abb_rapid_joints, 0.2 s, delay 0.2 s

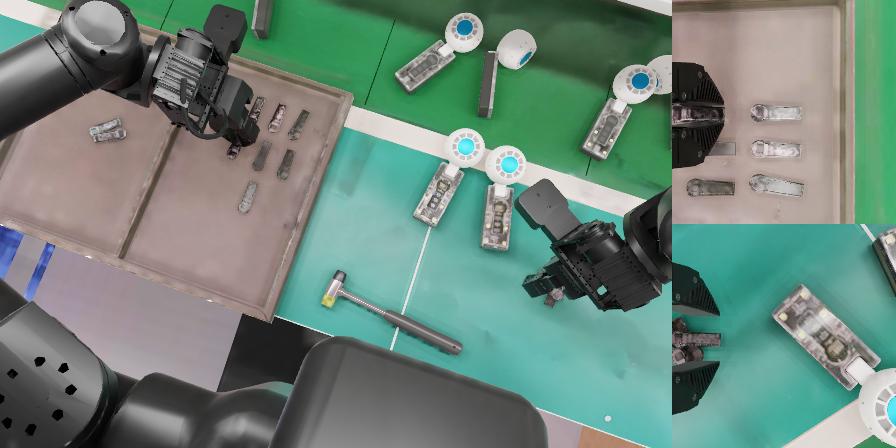R joints -71 -60 82 -118 -126 81 -52, 308 -238 38, 3 -5 -100, 80 -59 6, 44. L joints -73 73 -82 -105 151 55 69, 373 305 49, 0 0 -100, -3 -100 0, 16. Camera 143 52 862, 16 6 -98, 31 -95 -1
T_ROB_R: MoveAbsJ [-71.1,-60.0,81.7,-118.3,-125.9,81.1,-51.8], vmax, fine, tool0;
T_ROB_R: g_MoveTo 43.7;
T_ROB_L: MoveAbsJ [-72.8,73.0,-82.0,-105.2,151.3,55.4,68.5], vmax, fine, tool0;
T_ROB_L: g_MoveTo 15.8;

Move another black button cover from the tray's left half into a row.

T_ROB_R: MoveAbsJ [-65.2,-60.8,76.3,-117.4,-112.5,82.0,-37.5], vmax, fine, tool0;
T_ROB_R: g_MoveTo 27.5;
T_ROB_L: MoveAbsJ [-70.6,71.8,-82.4,-103.5,146.7,54.7,64.6], vmax, fine, tool0;
T_ROB_L: g_MoveTo 0.0;
